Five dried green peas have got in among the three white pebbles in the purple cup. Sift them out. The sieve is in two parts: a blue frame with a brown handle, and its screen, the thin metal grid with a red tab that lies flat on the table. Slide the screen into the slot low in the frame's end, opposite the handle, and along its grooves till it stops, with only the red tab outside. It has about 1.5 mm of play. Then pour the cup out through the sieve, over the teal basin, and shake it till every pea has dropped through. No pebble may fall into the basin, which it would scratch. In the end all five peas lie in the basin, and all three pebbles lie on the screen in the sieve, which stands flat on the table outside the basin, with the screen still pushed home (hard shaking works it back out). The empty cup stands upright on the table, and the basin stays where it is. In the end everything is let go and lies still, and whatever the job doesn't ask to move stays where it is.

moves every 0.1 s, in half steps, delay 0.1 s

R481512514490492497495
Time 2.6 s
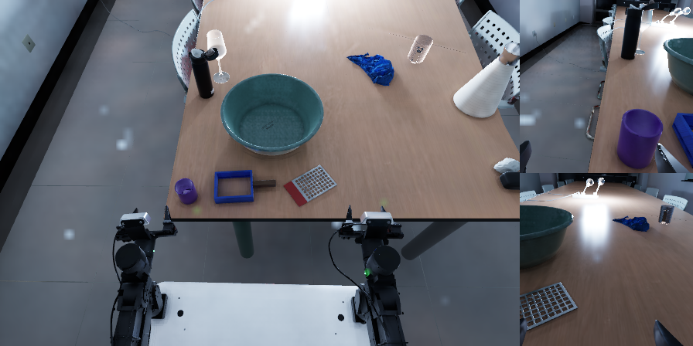C559 R573708347505509599600500495087 L417709346493510599600496508087

R461524528480486496495
R449520537479482494492
R450508543481482494494
R467498531491488495500
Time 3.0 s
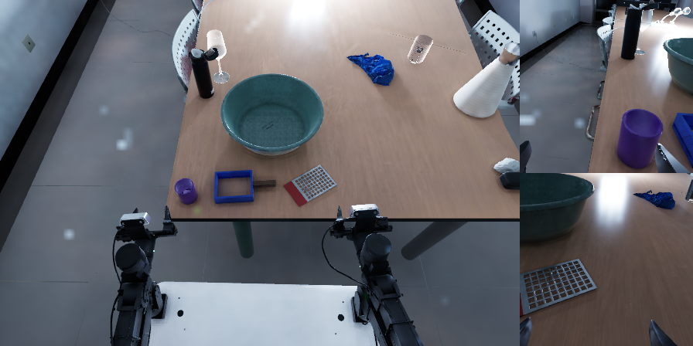C559 R565715351495526596600497506079 L417709346493510599600496508087

R465502532489488495493
R453514537481484494494
R465508530488488497500
R463510530488486497494
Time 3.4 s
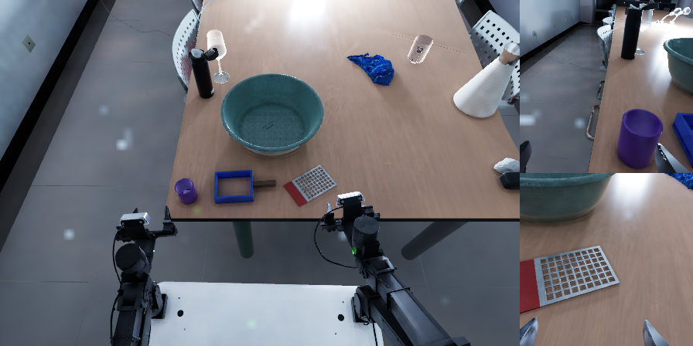C559 R557720356487539591599495516072 L417709346493510599600496508087

R452516539481482496494
R461510530485486495500
R461514528483486496493
R455524535477482494493
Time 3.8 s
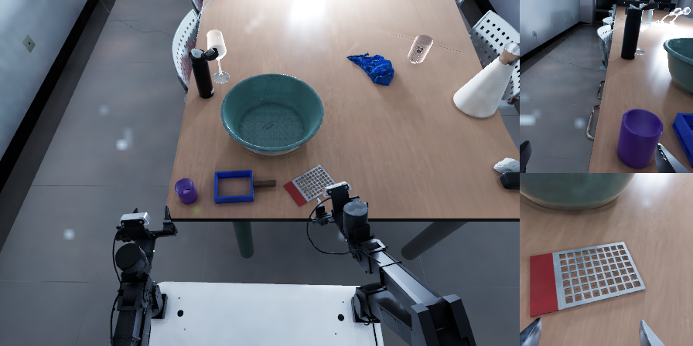C559 R550723362480550584596495526065 L417709346493510599600496508087

R464518526481486496500
R462522524481484496495
R455530531477482494495
R460524526481484496500
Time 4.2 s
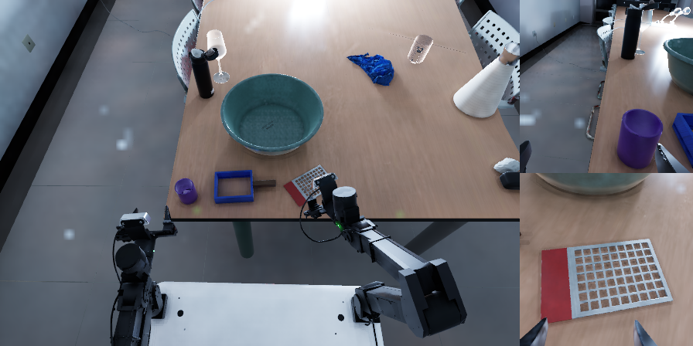C559 R542728368474562574593496536057 L417709346493510599600496508087

R464524522483486496500
R464526524483488496500
R464526522483488496500
R472520517488490497500
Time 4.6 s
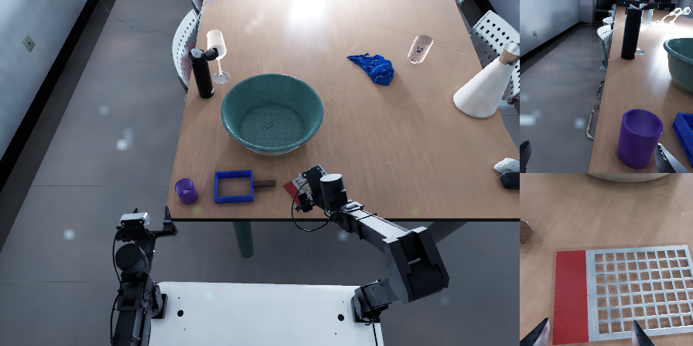C559 R535734372470571564590498544056 L417709346493510599600496508087

R485510510492494499500
R489510507494494499500
R487510509494494499500
R487510507494494499500
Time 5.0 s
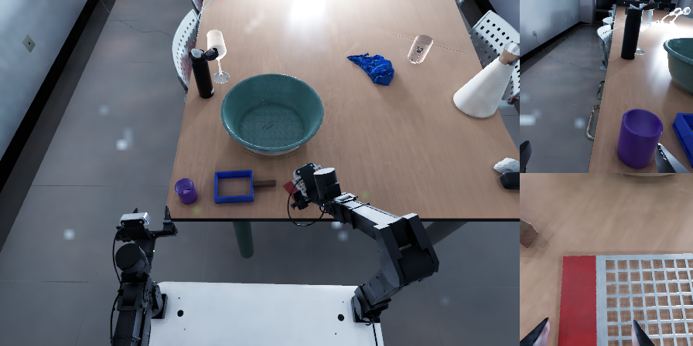C559 R531737374468575558588500548056 L417709346493510599600496508087

R487508507494494499500
R487508507496496498500
R489508507496496498500
R489506507496496498500
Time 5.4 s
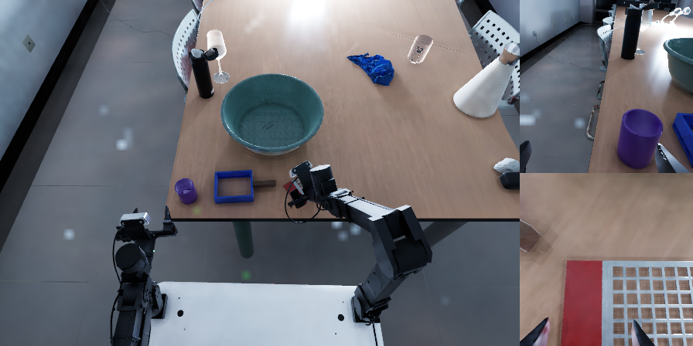C559 R529739376467577555586501551056 L417709346493510599600496508087

R492504505
R496502500
hold
hold
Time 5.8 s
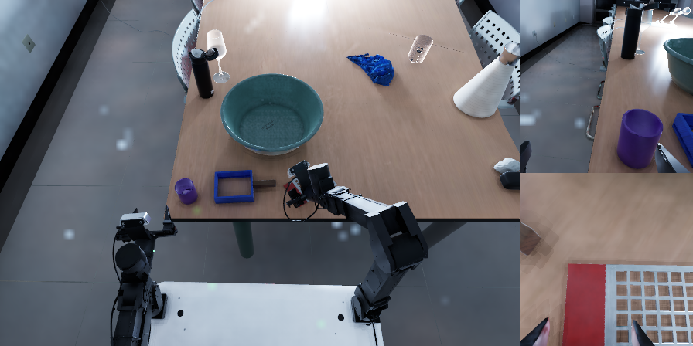C559 R528740376467578553586501551056 L417709346493510599600496508087

hold
R496518500500498502500
R494536499504496504500
R496540498
R496530502
R497520506
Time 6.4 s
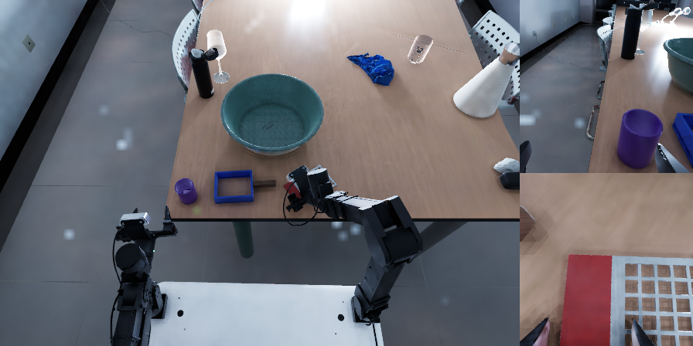C559 R527746376465577553585502553056 L417709346493510599600496508087

R498520504
R502516498
R505516491
R505516487494500497500
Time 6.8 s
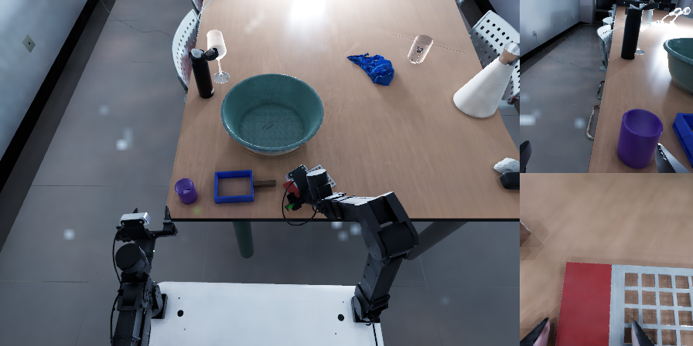C559 R526747378464574556585501553056 L417709346493510599600496508087

R505516487494500497500
R507516487494500497473
R507516487494500497473
R507516489494500497483
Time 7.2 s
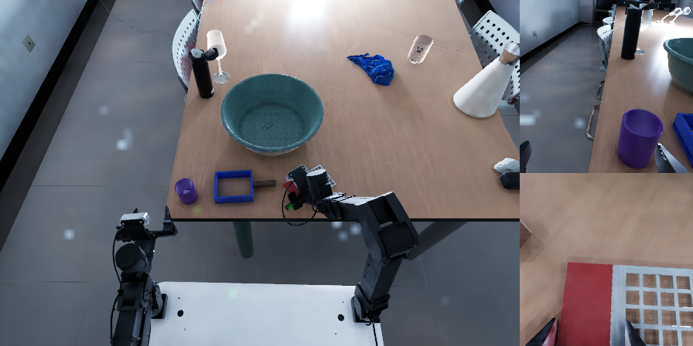C559 R526747378464574556584501554046 L417709346493510599600496508087

R507516489494502497483
R505494487494500497483
R505470489494500499490
R503472492
R498478504
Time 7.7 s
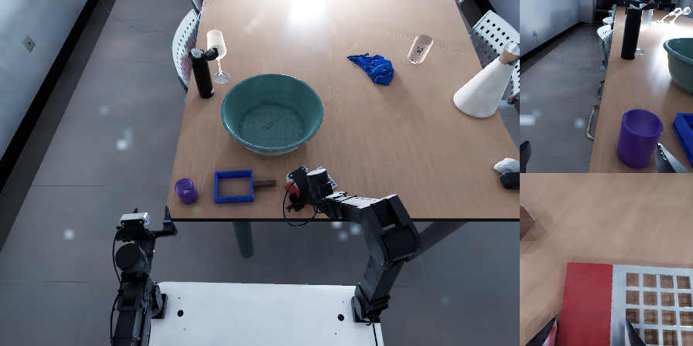C559 R528747375465578552584501554046 L417709346493510599600496508087

R493480513506502503490
R493480513506502503490
R495480513506502503490
R495480515507502505490
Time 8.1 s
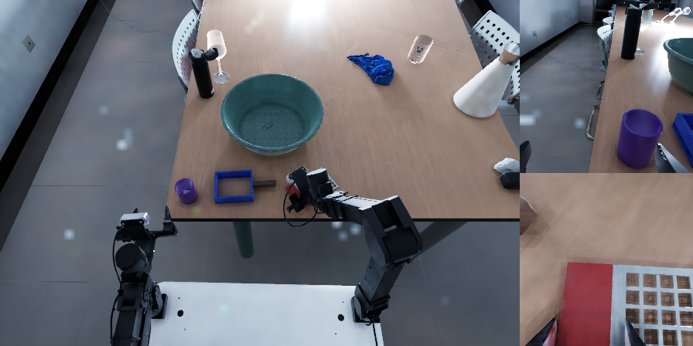C559 R528747375466579551584501554046 L417709346493510599600496508087

R495480515507502505490
R493482513506500503490
R495486511506500503490
R497492506
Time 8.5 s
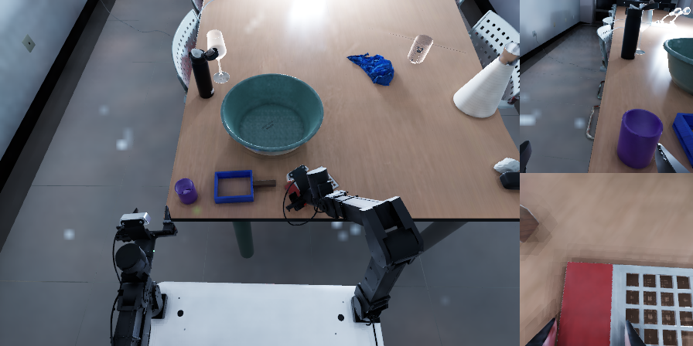C559 R527745376465578553584501553046 L417709346493510599600496508087

R498496504
hold
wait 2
R498500498500516500490
R496502496500534500490
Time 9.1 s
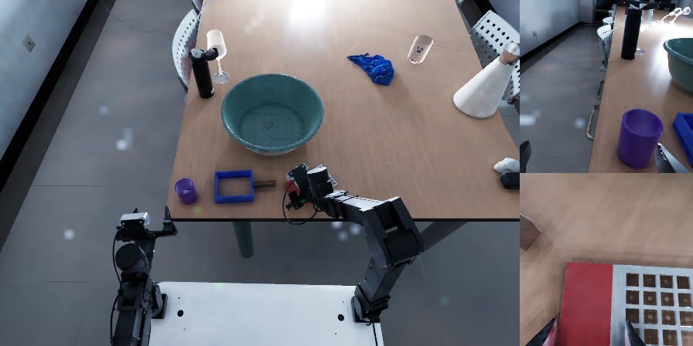C559 R527744376465576554585502553046 L417709346493510599600496508087

R494504499500544498490
R498502500500548498490
R500504502500550500490
R502508500500550498490
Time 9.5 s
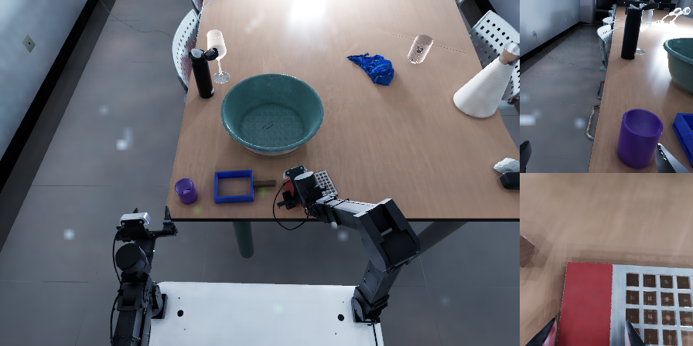C559 R524744376479576561595501531046 L417709346493510599600496508087

R504514498498548498490
R506516497498546498490
R508522497498530496490 L521502506496500500500
R512526497500516496490 L543504510490500501500
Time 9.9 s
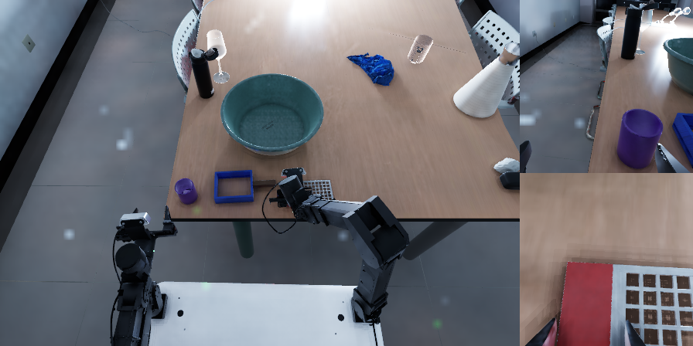C559 R523746376495576564600502505046 L418710346494512599600497507087

R512518499500506496490 L554498515490496499494
R508512499 L554488517492492499494
R508510495 L550486517494492497500
R508510495498502496514 L552486519492492497500
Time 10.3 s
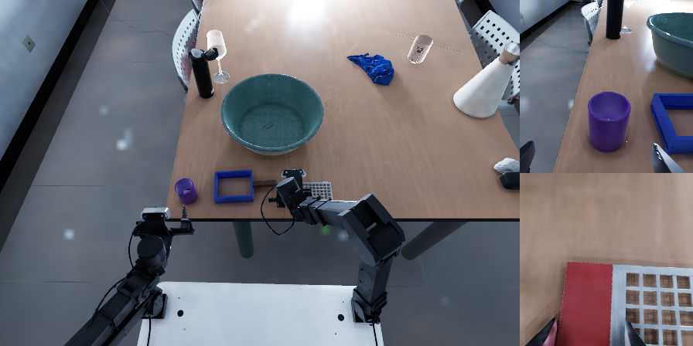C559 R523747377498576566600501502046 L431713348497522597600500503082

R508512495498502496507 L558492520490494497500
R508510495 L562494520490494497500
R506508497 L564496518489494495492
R504508496 L564496518487494495492
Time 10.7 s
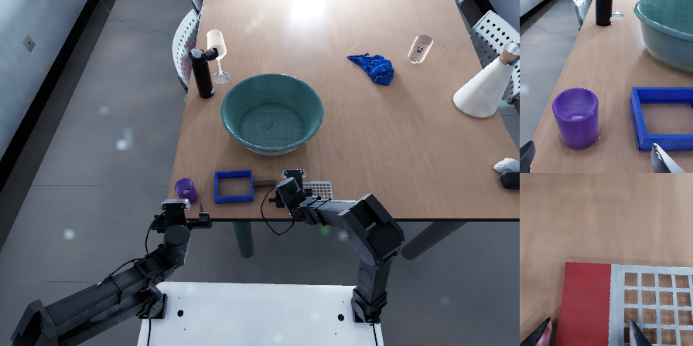C559 R524747377499575566600501501053 L444713352496531595600501504080

R504508496 L562500518488494497500
R510490495498498500500 L562504518486496499495
R515472492 L564504518484496500500
R517458492500494500500 L564504516484496500500
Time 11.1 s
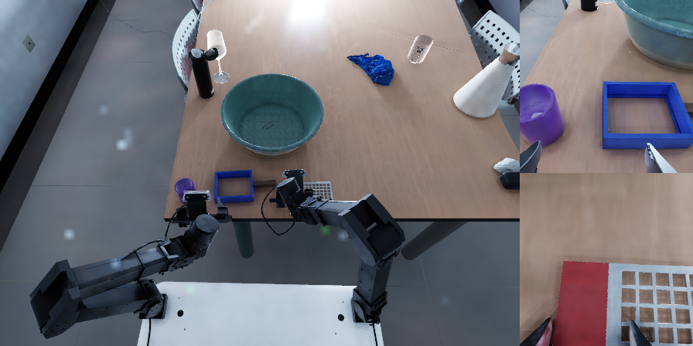C559 R525747376499576565600501501052 L458714355496541591600500504072

R528444495508486501500 L562506514484496502500
R542442494512480503500 L560506514486496501500
R550440493515476505500 L560506516486496501500
R524454500513482505500 L535504511490496501500
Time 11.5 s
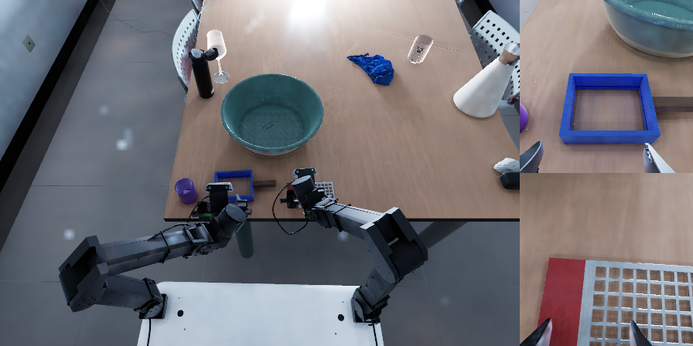C559 R533739373494575566600502507052 L472715359496550587600500504071

R526466501515478505500 L537504508488498501492
R540472500517474504500 L554504513486500501492
R555466503519472506500 L568506513484500502500
R551464503521468506500 L566508514484500502495
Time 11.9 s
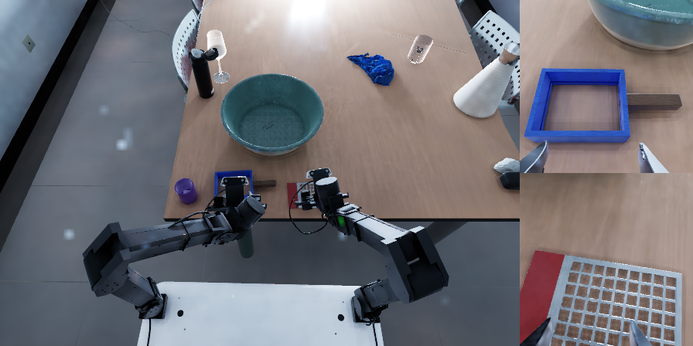C559 R542735371484571568598505518052 L483716362496557582600501504063

R550468501521468506500 L566508514482500502500
R548470499522468504500 L564508514482500502500
R548468499522466504500 L564512514482500502500
R550466499522466504500 L562518514482500504500
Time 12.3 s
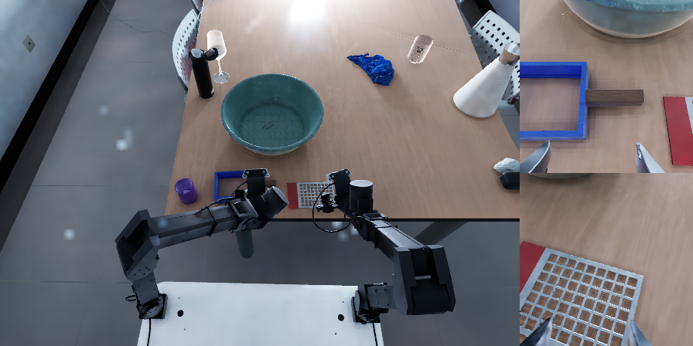C559 R554732370470564571594507533052 L497718365497566575600501503059

R548468497522466504500 L560520514484500504500
R548470495520466504500 L556526517484498504495
R550472495520466504500 L554532519484498504495
R550472495520466504500 L550538519484500504500
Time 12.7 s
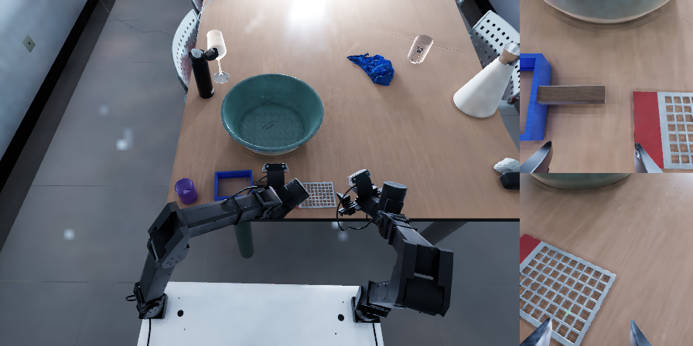C559 R566728369456556570587507549052 L511723369497573568600501502056

R540476494519470504500 L540544520486500503500
R527478493516474502500 L532542519488500501500
R520480494514480501500 L522536518490498503500
R516482496512484501500 L518528516494498503500
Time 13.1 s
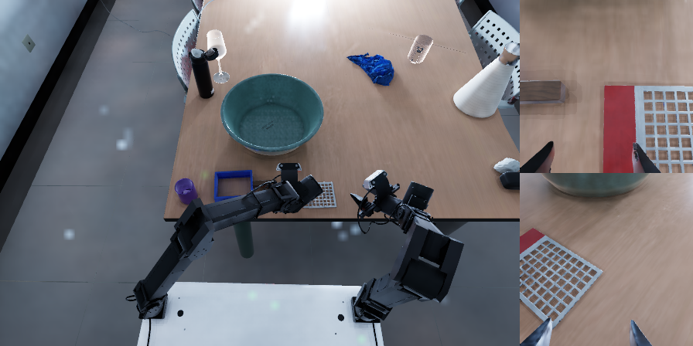C559 R575726368445549567579506561052 L520733372498579562600502501055

R508486499510488501500 L509516509
R500488500508490501500 L507512507496500502500
R496488500506492501500 L507508507
R496486502506494501500 L505510508
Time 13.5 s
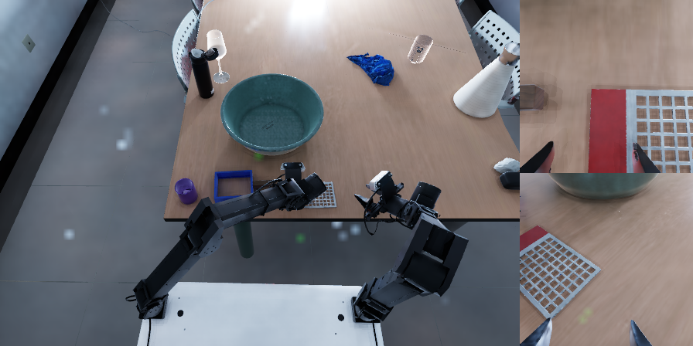C559 R577725368441547566576505564052 L523737375497580559600502501055

R494488503506496501500 L503510506496498502500
R494488503506496501500 L503508506
R496488502506496499500 L501508506
R496490502 L501508506498500502500
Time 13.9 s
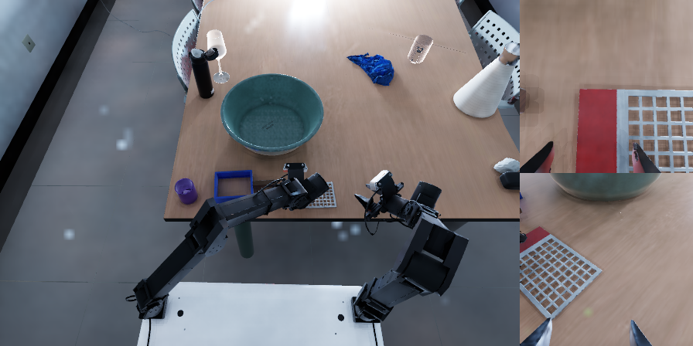C559 R577725368440546566576505565052 L525740375497582558600502501055

R498492502 L500504504
R498494502 L496498502
L494496503
L494496503
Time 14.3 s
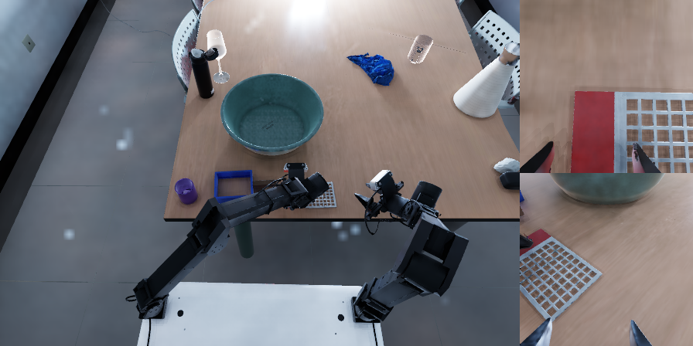C559 R577724368440545566575504566052 L526741376498582557600502502055

L494494501
L494494501
L494496501
L496494502
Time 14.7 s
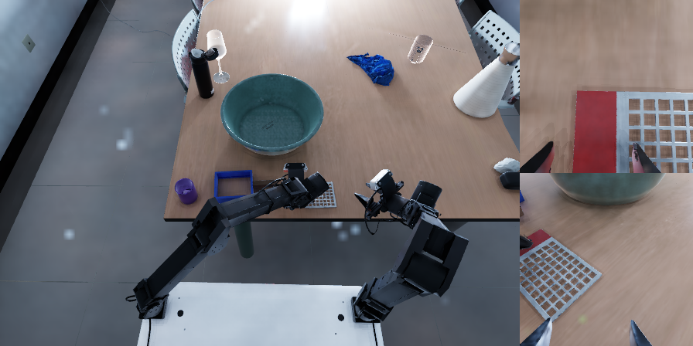C559 R577724368440545566575503566052 L525741376497582557600503502055

L498494502
L498496502
L498496502
hold
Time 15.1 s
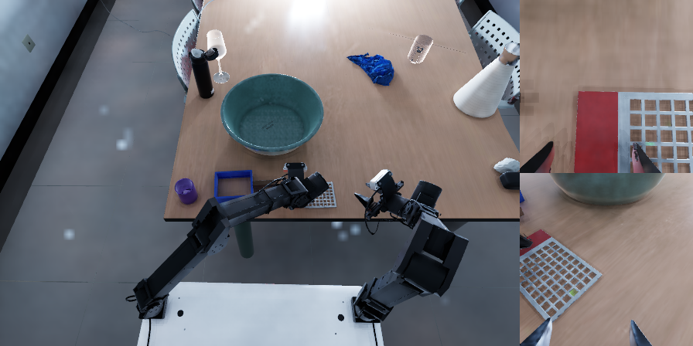C559 R577723368440545566575503566052 L525741376497582557600503502055

hold
L507512493502498498500
L515526486503498494500
L515532488503500494500
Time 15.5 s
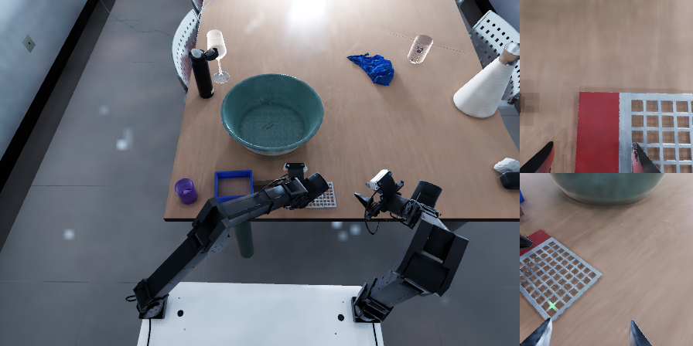C559 R577723368440545566575503566052 L525743376496582557600503502055

L510528495
L506520503
L504520502
L502516500
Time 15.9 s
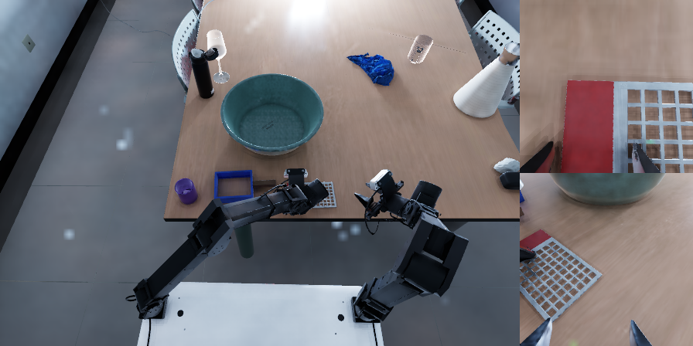C559 R577723368440545566575503566052 L526747375498581559600501502055

L502514496
L499514494
L499514494
L500514496496500500474
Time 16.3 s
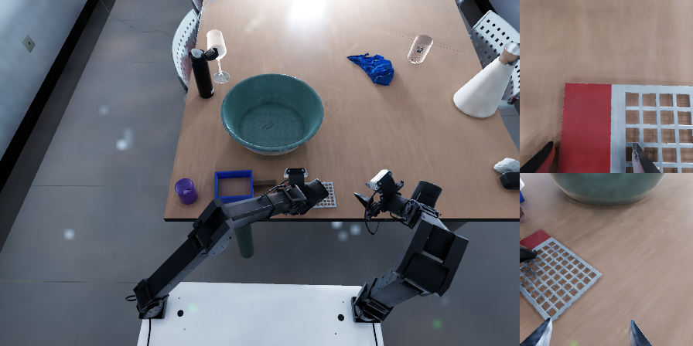C559 R577723368440545566575503566052 L527747375499580560600500502055

L499514494496500500474
L499514494496500502484
L498514496496500502484
L498492496496500502484
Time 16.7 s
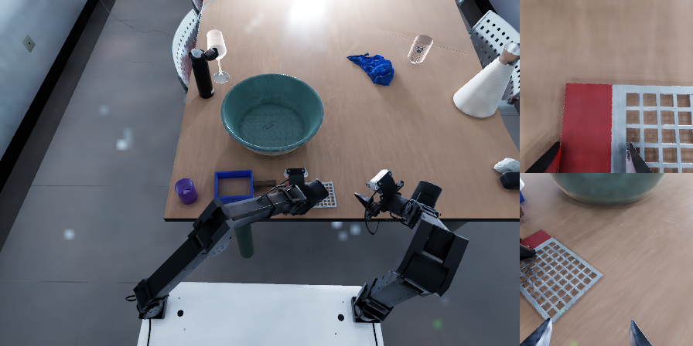C559 R577723368440545566575503566052 L527747376499580560600500502046

L498470496
L498444496
L500422500
L504420504
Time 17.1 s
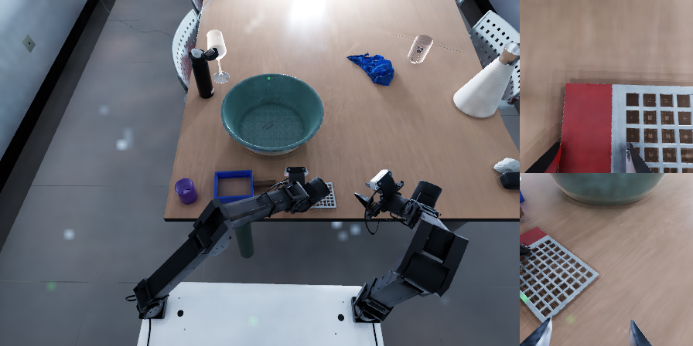C559 R577723368440545566575503566052 L526743374497582557600503502046

L504426504506500495490
L504448504506500495490
L504464504506500495490
L505472506506500495490
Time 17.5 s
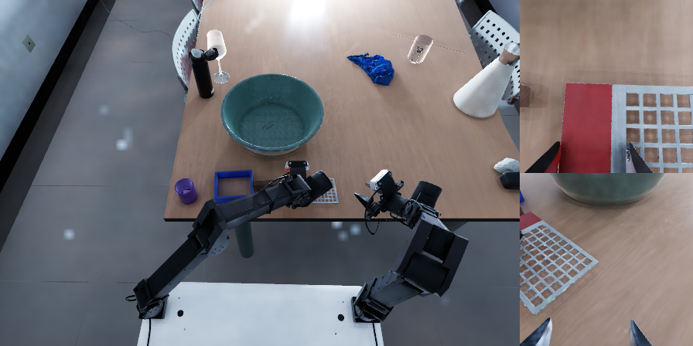C559 R577723368440545566575503566052 L526736374496582556600503502046

L505472506506500495490
L505472506506500495490
L507472505506500495490
L505478506506500495490
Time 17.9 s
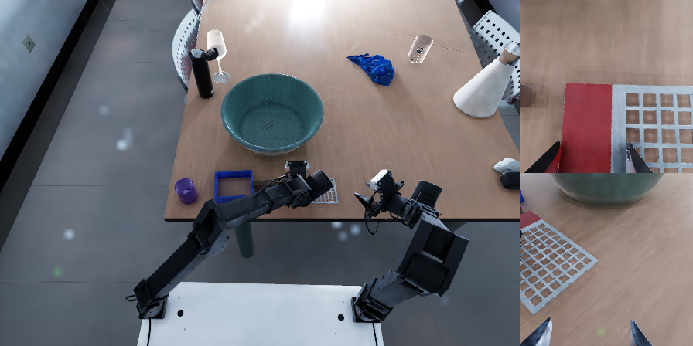C559 R577723368440545566575503566052 L526735374497582557600502502046

L502486504
L502492504
hold
hold
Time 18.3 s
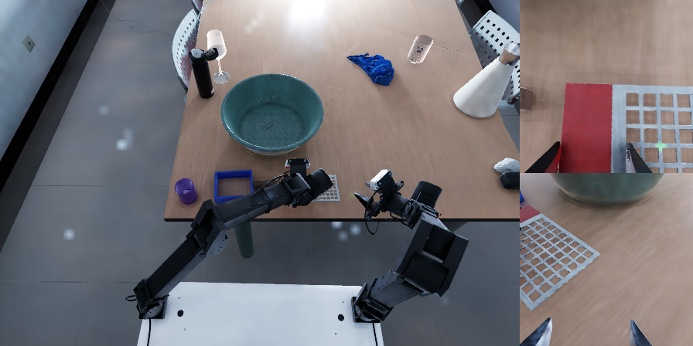C559 R577723368440545566575503566052 L527733375498581558600500502046

hold
hold
L474488505500502500490
L447474509500506500490
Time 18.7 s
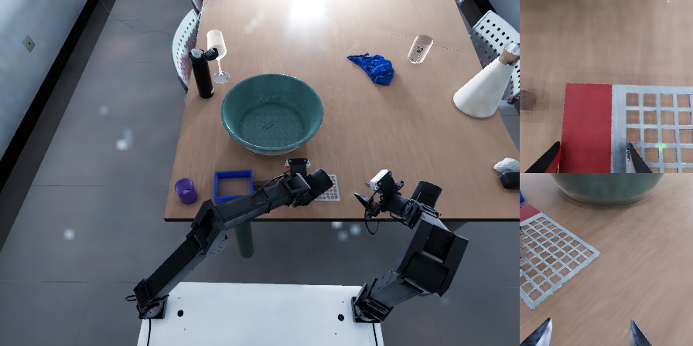C559 R577723368440545566575503566052 L526732375498581558600501502046

L455472511
L456478520500506496490
L445492516498510498490
L435490516496514500490
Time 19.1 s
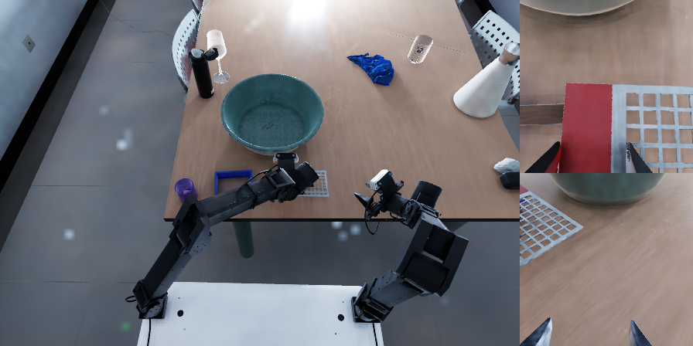C559 R577723368440545566575503566052 L516728377499581559600502499046

L461486516500508498490
L464494518500510496490
L451504517496512498490
L438502526496514498490
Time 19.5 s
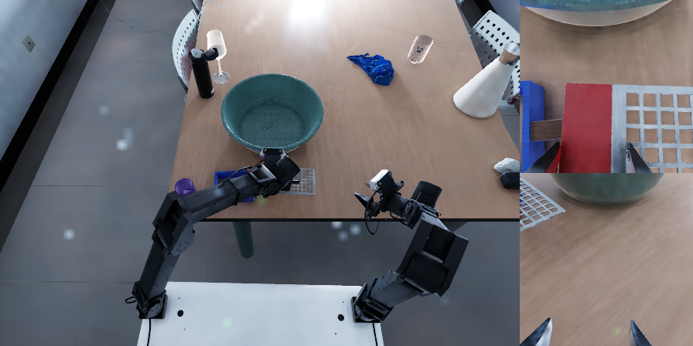C559 R577723368440545566575503566052 L506726380502581558600502493046

L458498522500508498490
R482502502500496502500 L464500518500510498490
R464502504500494502500 L457504516498514496490
R454504505500492502500 L438502526498514496490
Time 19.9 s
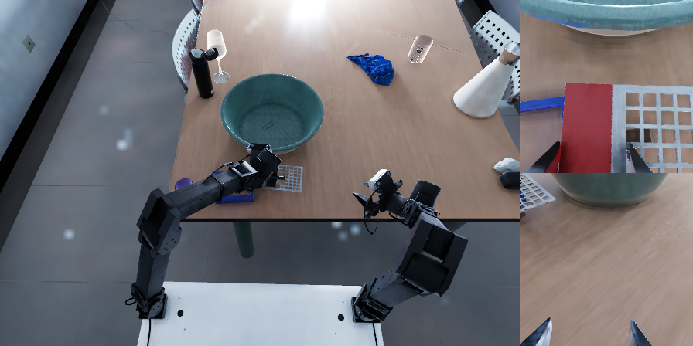C559 R575723368439545565574503568052 L495726384505581558599502488046

R472502505 L458500520500510498490
R462504506500494502500 L466500517498512498490
R442506508500490502500 L459502516498514496490
R425506510500486504500 L436502526498514496490
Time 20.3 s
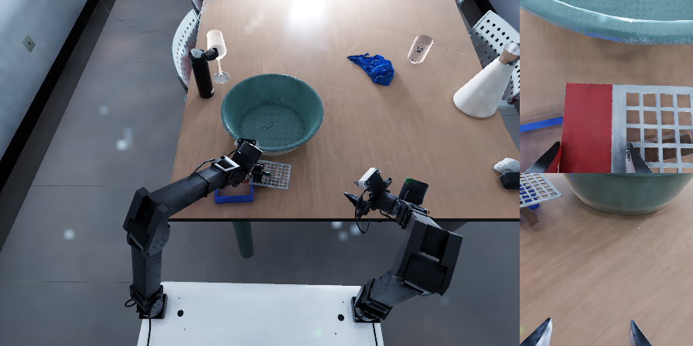C559 R566724369434544562569503572052 L485726389508582557598502483046

R457504508500494502500 L460502520500510498490
R457506508498494502500 L468502517500512496490
R443508510498492502500 L460504518498514496490
R427508509498488504500 L437502528498514496490
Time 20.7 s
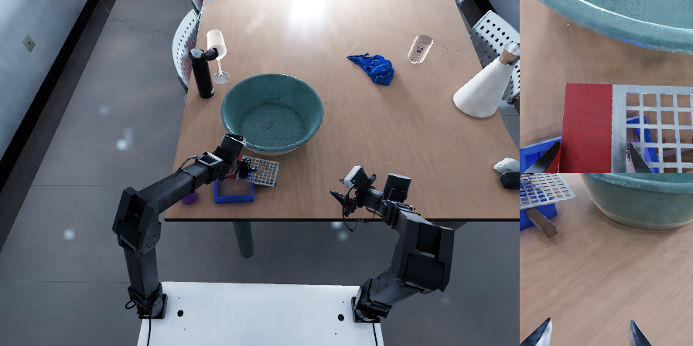C559 R555724370429542557564503577052 L475726393511582556597502478046

R457506508500494502500 L460502518500510498490
R457506508500494502500 L467502515500512496490
R443508512500490502500 L462504522498514496490
R427508511500486502500 L441504532498512496490
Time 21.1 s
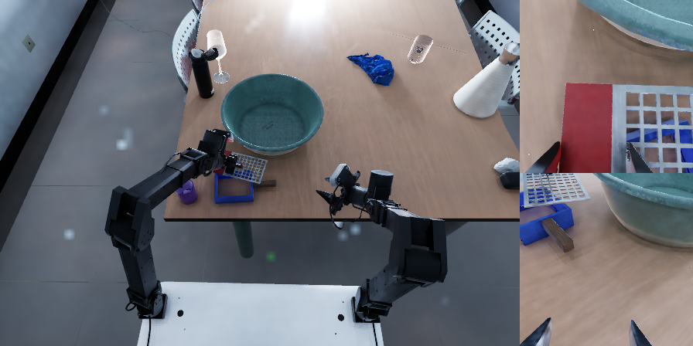C559 R543725372425541551557503582052 L464726397514582555596502473046

R455504511500494502500 L462504522500510496490
R455504513500494502500 L470512519498512496490
R443506516500492502500 L464512526498514496490
R427508515500488502500 L443512536498512496490
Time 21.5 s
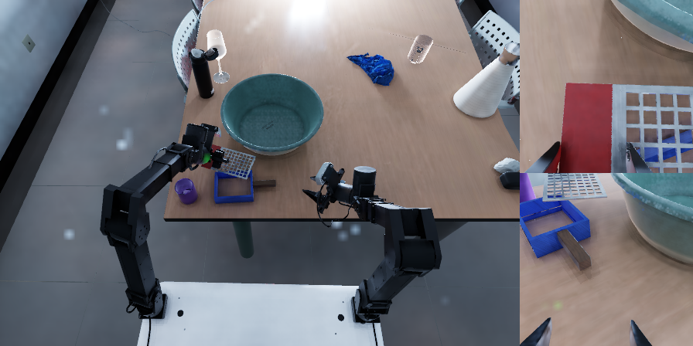C559 R532725373420540545551504586052 L454726403516582555595502469046

R457504512500494502500 L462510522498508496490
R457506514500494502500 L472512519496510496490
R443510518502492502500 L467514527495512494490
R427512517502490502500 L449516537495512494490
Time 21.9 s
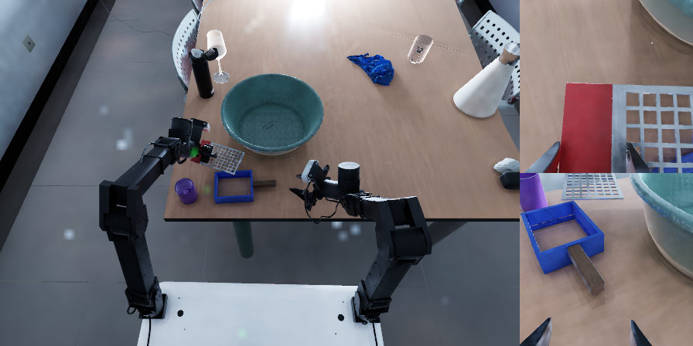C559 R521727375417538540544504590052 L444726409517582555594503466046

R455506513 L464514522496508496490
R457506516500496500500 L474514519498510496490
R452510519500494500500 L476514524497510494490
R447514515500494502500 L467514527497508494490
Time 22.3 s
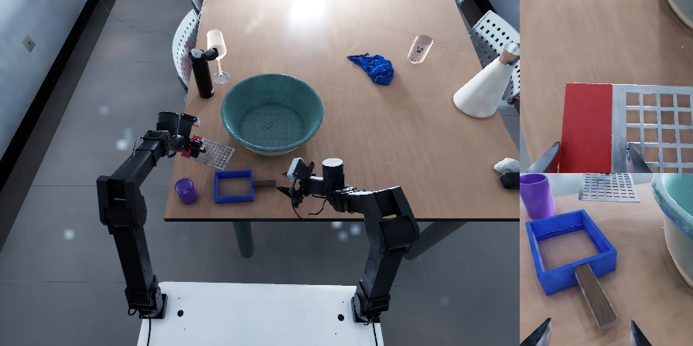C559 R510728377414537535539503592052 L435728415519582554593503463046

R459512512500496502500 L466514521495506494490
R475506513 L487510511497508494490
R479504512502500500500 L495510509497508494490
R479506510500498500500 L497510508497508492490
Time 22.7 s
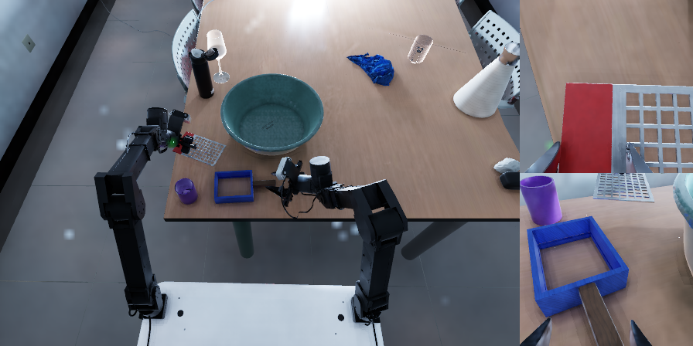C559 R502730379412537531535504594052 L428729420519583553593503462046

R481508508 L497510508497506492490
R485508508 L492510505497504494490
R487508507500500500500 L497510506497506494490
R487506507 L499508506497506494490
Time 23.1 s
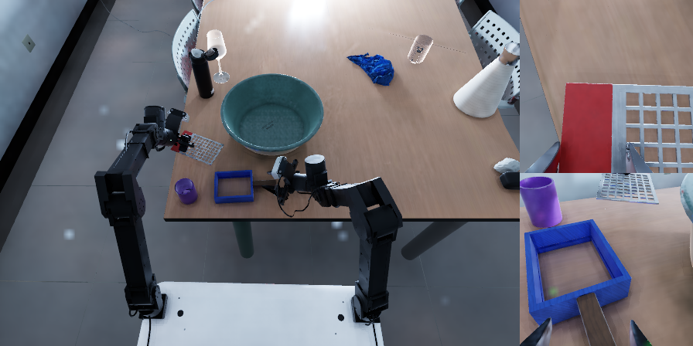C559 R499730380412537530533504594052 L425729422520583553592503461046

R487504507500500500500 L498510504497506492490
R489504507 L500508502497504492490
R494504505 L504508500497504492490
R498506502 L508506499497504494490
